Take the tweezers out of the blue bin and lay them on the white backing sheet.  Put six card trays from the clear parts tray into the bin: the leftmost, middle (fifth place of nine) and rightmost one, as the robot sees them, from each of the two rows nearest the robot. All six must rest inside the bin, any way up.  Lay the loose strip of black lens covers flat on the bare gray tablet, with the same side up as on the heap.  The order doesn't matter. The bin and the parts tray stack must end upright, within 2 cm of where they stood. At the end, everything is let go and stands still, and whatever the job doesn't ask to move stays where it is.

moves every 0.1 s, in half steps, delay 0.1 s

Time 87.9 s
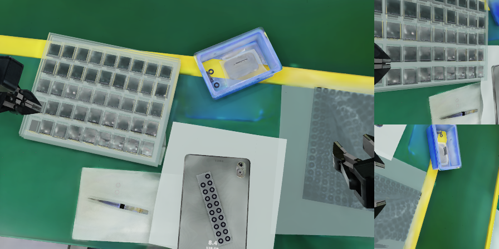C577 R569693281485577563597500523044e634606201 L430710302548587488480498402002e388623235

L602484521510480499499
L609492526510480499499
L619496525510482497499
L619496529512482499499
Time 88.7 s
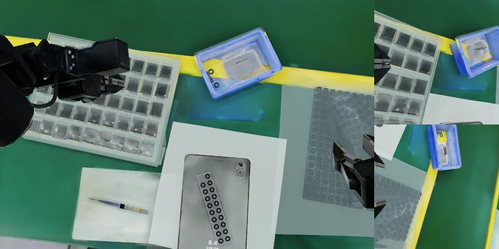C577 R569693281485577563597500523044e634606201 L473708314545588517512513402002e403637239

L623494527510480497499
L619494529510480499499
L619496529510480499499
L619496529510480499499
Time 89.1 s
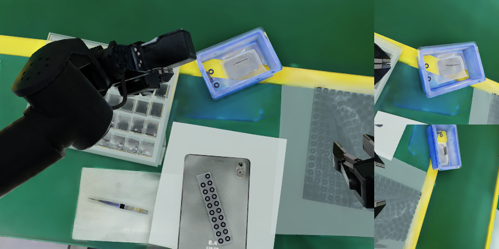C577 R569693281485577563597500523044e634606201 L497707320541586530527520406002e422647243

L611498526508480499499
L603496525508482499499
L582500521504490500499
L568502516
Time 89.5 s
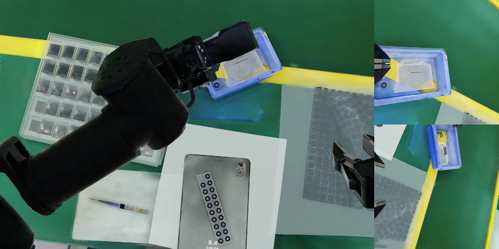C577 R569693281485577563597500523044e634606201 L515707324538584539538524411002e440651246

L539524515
L525542510
L506556501e506498503
L500558498e501498506
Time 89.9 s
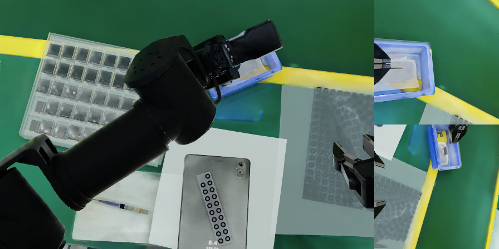C577 R569693281485577563597500523044e634606201 L524714326538584539538524411002e449651248

L492532505
L492512503
L496500504
L498500502
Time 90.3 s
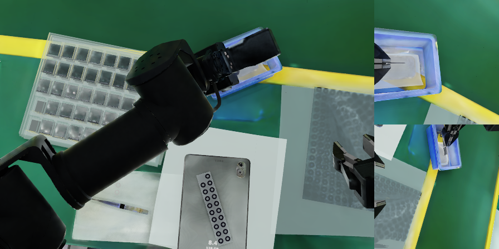C577 R569693281485577563597500523044e634606201 L523718326538584539538524411002e449651248

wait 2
L498500500500500500539
L498500500500500500539
L498500500500500500531
L500500500500500500512
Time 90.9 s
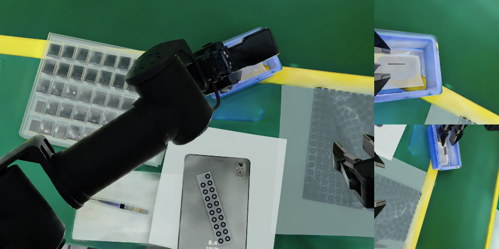C577 R569693281485577563597500523044e634606201 L523718326537584539538524411033e449651249

hold
hold
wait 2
L500478500
L500456500
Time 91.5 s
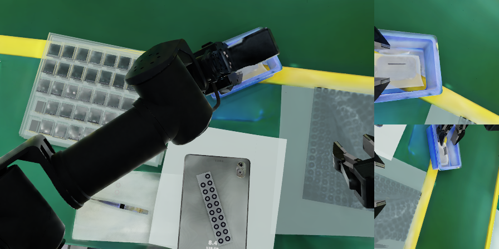C577 R569693281485577563597500523044e634606201 L522717326537584539538524411039e447650249

L485440493500504498500
L468440483498510498500
L435466466494516501500
L415488451492522499500
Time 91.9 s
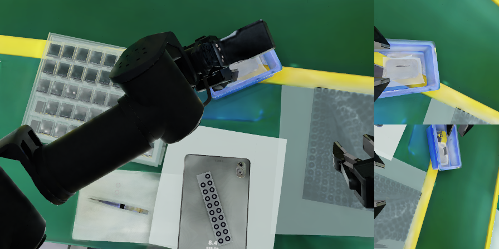C577 R569693281485577563597500523044e634606201 L518708323540585535534522409039e440649249

L399504445490524501500e376474483
L399504445490524501500e382466481
L399500447490524501500
L401502445490524501500
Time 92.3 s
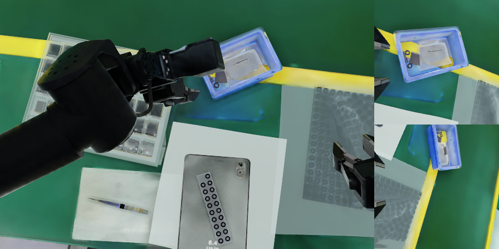C577 R569693281485577563597500523044e634606201 L498707311546586519515514402039e415643245

L399502445490524501500
L399504445490524501500
L399504445490522501500
L399502445488522501500
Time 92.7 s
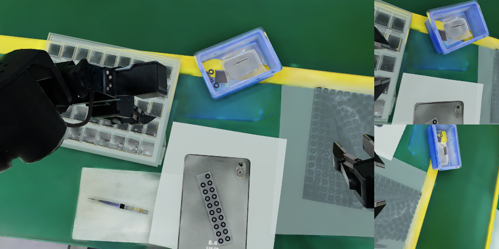C577 R569693281485577563597500523044e634606201 L481707301549587507500508400039e400634240

L399502445488524501500
L397504447490524501500
L411514454490520501500
L426524462490516503500
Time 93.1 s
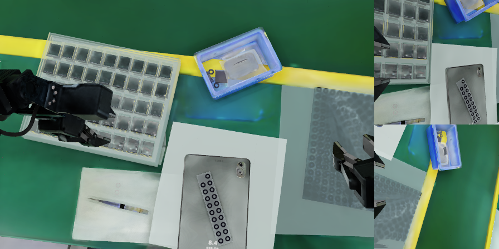C577 R569693281485577563597500523044e634606201 L462707290549587492482500402039e388623234

L458538478494508501500
L479550490
L495534494
L502512496
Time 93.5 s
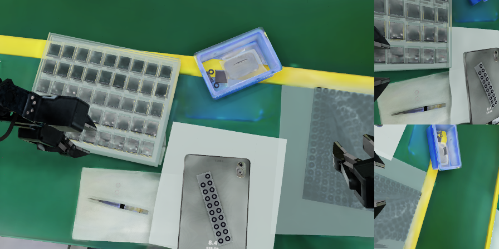C577 R569693281485577563597500523044e634606201 L455715286548586486477497403039e387622233

hold
hold
L504510500500498500500
L506520499
L504524498
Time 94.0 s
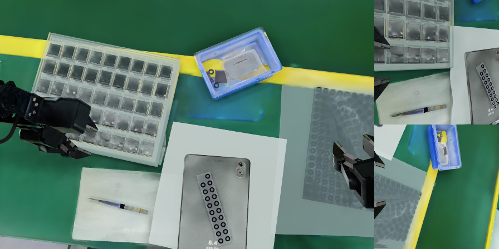C577 R569693281485577563597500523044e634606201 L455716286549586486478497402039e387623233

L504520496
L501510492
L499508484
L494506478
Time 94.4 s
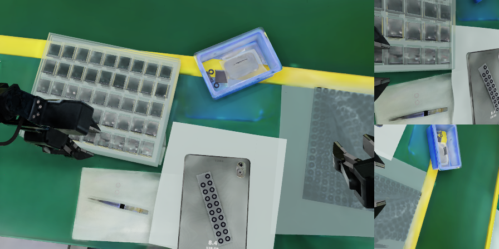C577 R569693281485577563597500523044e634606201 L456718286549586488478498402040e388624233

L494506474
L492500481
L495492488
L498494504
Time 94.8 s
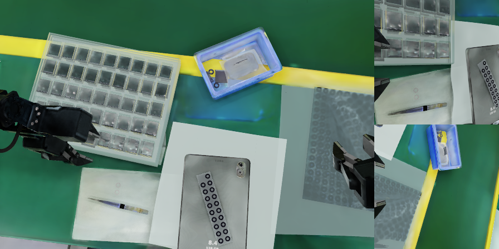C577 R569693281485577563597500523044e634606201 L455717283549586487478497402040e387623232

L504498520
L504500526
L504500522
L506502520
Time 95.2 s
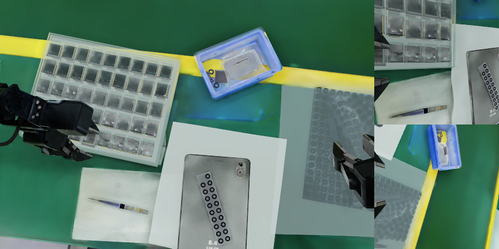C577 R569693281485577563597500523044e634606201 L455717287548586486478497402040e389624233

L506504522
L505508516
L503512508
L500510500
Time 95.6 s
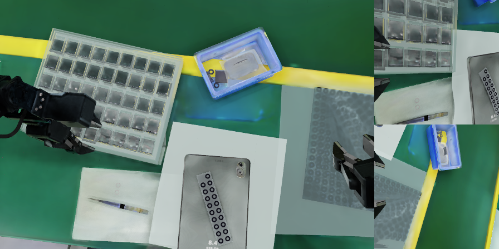C577 R569693281485577563597500523044e634606201 L456718289549586486478497403040e390626234

L497510494
L497510490
L497508486
L497504484
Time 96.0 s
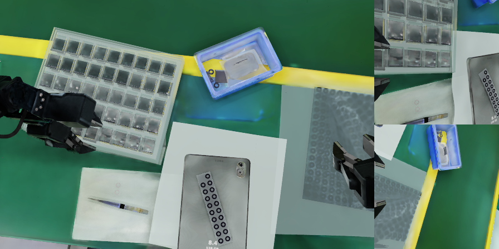C577 R569693281485577563597500523044e634606201 L456718289549586487478498402040e390626234

L494500482
L495494484
L495490488
L495484490
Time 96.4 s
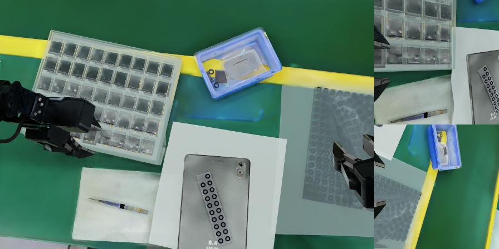C577 R569693281485577563597500523044e634606201 L456718287549586487478497402040e389625233

L495482488
L495484486
L495488484
L494490482
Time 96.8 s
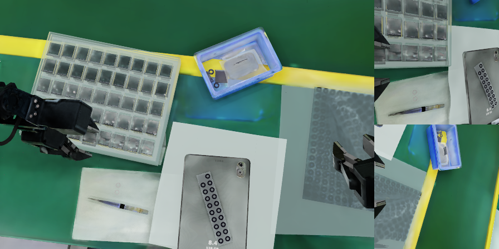C577 R569693281485577563597500523044e634606201 L455714285549586487478497402040e386622232

L494492482
L497496490
L498498496
hold
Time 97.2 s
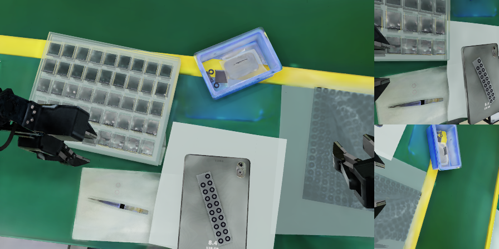C577 R569693281485577563597500523044e634606201 L455713283549586486478497403040e385620231

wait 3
L498500496
L497498494
L497498490
L497498490
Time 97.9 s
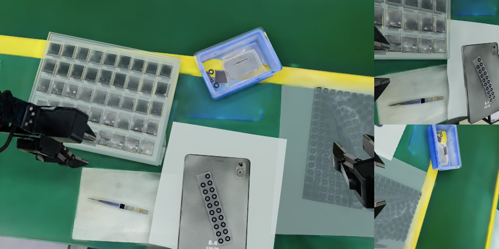C577 R569693281485577563597500523044e634606201 L455713282549586486478497402040e385619231

L499494494
L500488498
L503488510
L504492520
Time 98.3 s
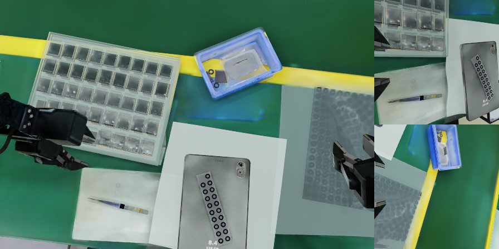C577 R569693281485577563597500523044e634606201 L454711281549586486478497402040e384618231

L506504526
L506514526
L505520516
L504522504
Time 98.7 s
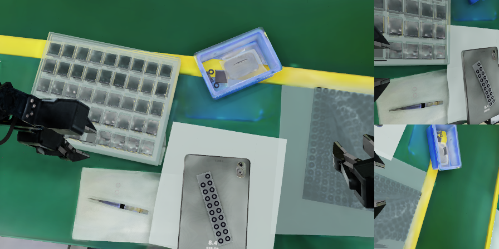C577 R569693281485577563597500523044e634606201 L455713286548586487478497402040e386621232

L502514498
L502504500
hold
hold
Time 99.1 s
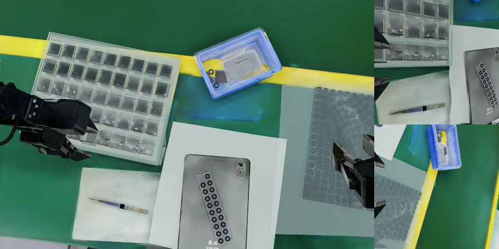C577 R569693281485577563597500523044e634606201 L455715286549586486478497402040e387622232

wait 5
L500502498500498500460
L500502498500498500460
L500500498500500500472
L500500500500500500491
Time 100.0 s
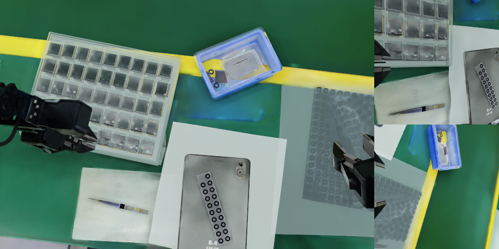C577 R569693281485577563597500523044e634606201 L455715286549586487479497402002e387622232

hold
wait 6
L500480500502498502499
L500458500502496502499
L530458519506488499499
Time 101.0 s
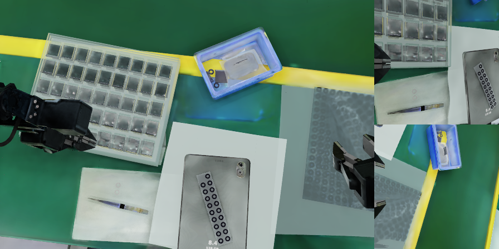C577 R569693281485577563597500523044e634606201 L455712285548587487480497402002e387622232

L558470539510480501499
L589482550512478499499
L602488559514478499499
L608492561514476499499
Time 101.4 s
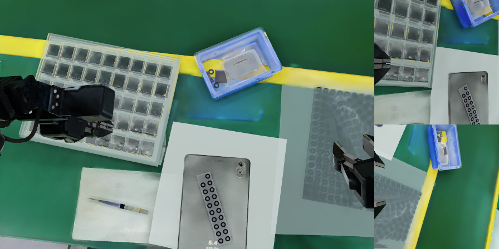C577 R569693281485577563597500523044e634606201 L466708293547588500494503400002e390625234

L608494559514476497499
L608494559512478497499
L604496561512476499499
L606494563512476499499
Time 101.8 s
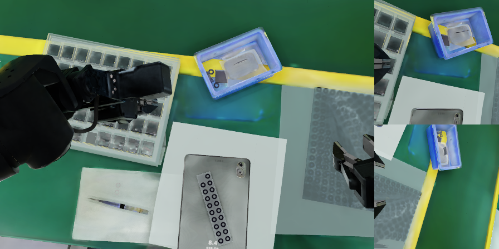C577 R569693281485577563597500523044e634606201 L489708306546587518514513402002e408639241

L606494559512478499499
L604494559512476501499
L604496559512476501499e625534523
L597496553510478499499
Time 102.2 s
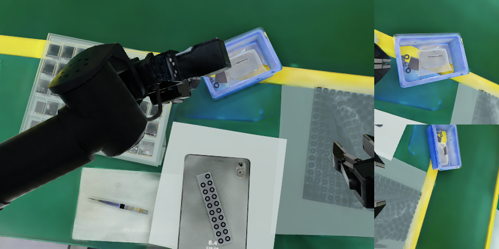C577 R569693281485577563597500523044e634606201 L509707318540585533530521407002e428647247

L589496548508480499499
L570498542506488499499
L559500535
L533524527
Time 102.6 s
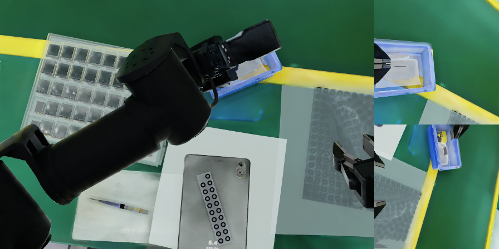C577 R569693281485577563597500523044e634606201 L523708326538584539539524411002e446649250

L522540516
L507554505e511494507
L502554500e505494508
L494532505
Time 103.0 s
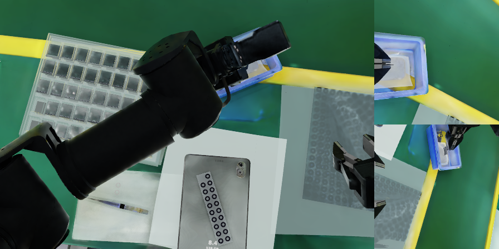C577 R569693281485577563597500523044e634606201 L527716328539583540539525411002e451649252

L490520499
L489516493
L489514493
L489514493
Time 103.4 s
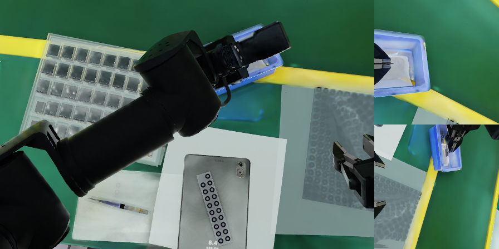C577 R569693281485577563597500523044e634606201 L528716329539583541539526411002e451648252

L489514493
L489514493
L489514493
L489514493
L489514493
L489514493
L489514493
L489514493
L489514493496498502539
L489514493496498502539
L492510497498500502531
L500500502500500500512
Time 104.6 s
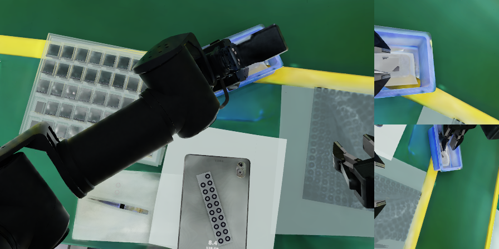C577 R569693281485577563597500523044e634606201 L526719328538584539539524411037e451648252

L500498504
L502496504
L502496502
hold
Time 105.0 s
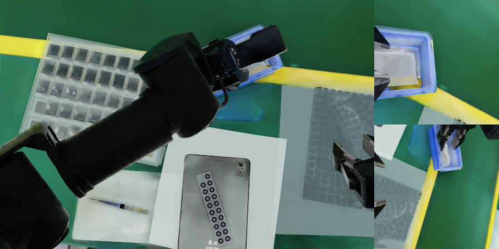C577 R569693281485577563597500523044e634606201 L526719328537584539539524411039e450648252

L502474500
L502450500
L473442490498508500500
L444450479494514499500
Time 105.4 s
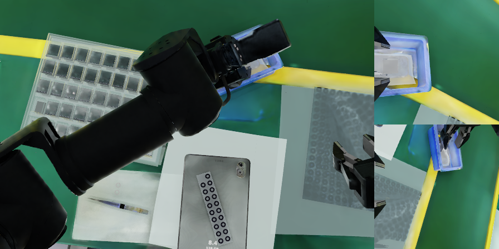C577 R569693281485577563597500523044e634606201 L525711327539584537537523410039e445647253

L409476466492520501500
L398492455490526501500
L385504448488526501500
L385504450488526501500
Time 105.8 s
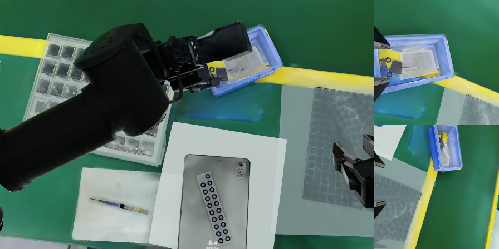C577 R569693281485577563597500523044e634606201 L509707320544586526524517404039e428644252

L387504450488526501500
L385502450488526501500
L385502448488526501500
L383502450488524501500
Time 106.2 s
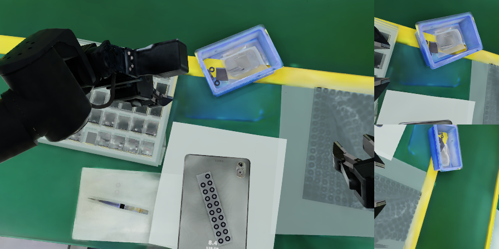C577 R569693281485577563597500523044e634606201 L488707309549587509504508400039e406635247

L385504450488524501500
L385504450488526503500
L398512457488522503500
L412520462488520501500
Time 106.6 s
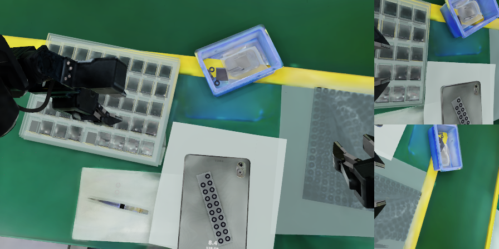C577 R569693281485577563597500523044e634606201 L467707300549587493486500401039e393625242

L445540473492510501500
L469554487
L491536491
L497514492
